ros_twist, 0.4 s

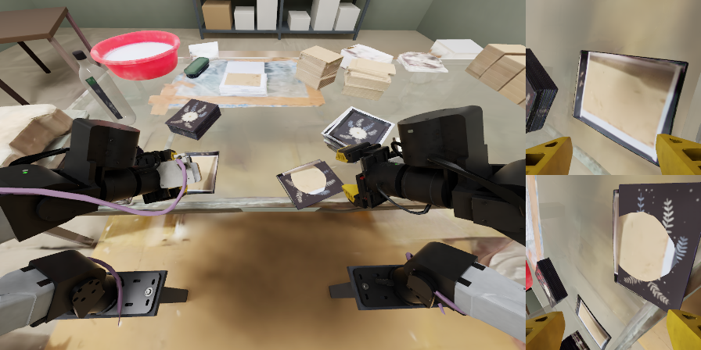R 216 -202 138, 65 29 -70, -64 -29 -71, 67. L 249 198 99, 66 -26 -71, -76 -22 -62, 56. Camera -18 -3 461, 58 -2 -81, -2 -100 1

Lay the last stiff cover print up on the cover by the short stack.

right_twist: {linear: {x: 0.000, y: 0.000, z: 0.000}, angular: {x: 0.00, y: 0.00, z: 0.00}}
right_gripper: {position: 0.068}
left_twist: {linear: {x: 0.095, y: -0.025, z: 0.076}, angular: {x: 0.53, y: -0.18, z: -0.59}}
left_gripper: {position: 0.071}
